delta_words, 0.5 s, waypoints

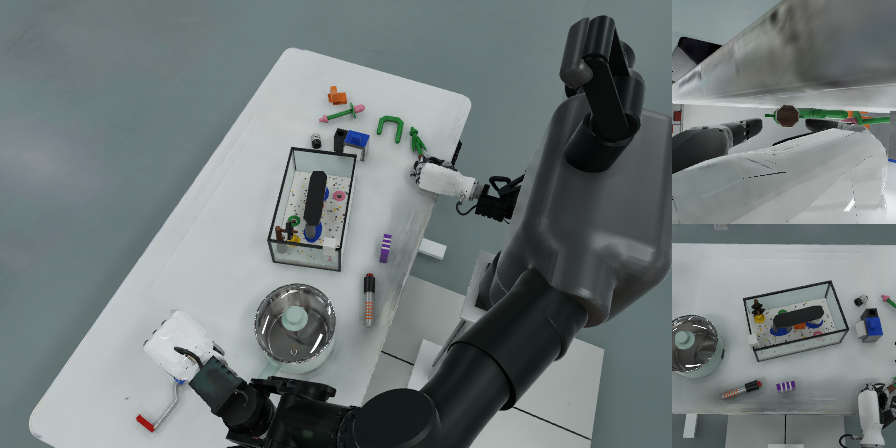R 232 986 770, -20 41 89, -97 4 -23, 35, tips -30 96 192, -31 165 205, -32 117 142, -51 122 141, -69 129 139. L -240 801 258, -10 90 42, -76 -34 55, 44, tips 11 92 200, 12 165 210, 20 115 147, 38 118 146, 56 125 146. Camera 1002, 0 86 51, 100 0 0

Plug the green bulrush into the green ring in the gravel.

R left 2 down 3 away 1 tipaway 0 close 35t500508499i500492498 L right 0 tipaway 0 open 5t500500500i500500500
